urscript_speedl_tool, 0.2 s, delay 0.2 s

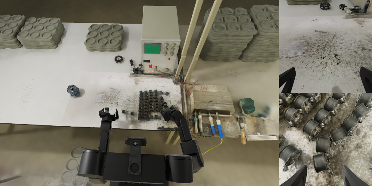R 187 1219 539, -33 82 47, 81 -1 59, 52. L -248 1175 557, 3 32 95, 100 2 -4, 99. Camera 1268, -1 86 52, 100 1 0

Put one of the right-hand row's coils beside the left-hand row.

speedl(in_tool([-0.011, 0.005, 0.030, 0.00, 0.00, 0.00]), a=5) # right
rq_move(120) # right
speedl(in_tool([0.000, 0.000, 0.000, 0.00, 0.00, 0.00]), a=5) # left
rq_move(3) # left
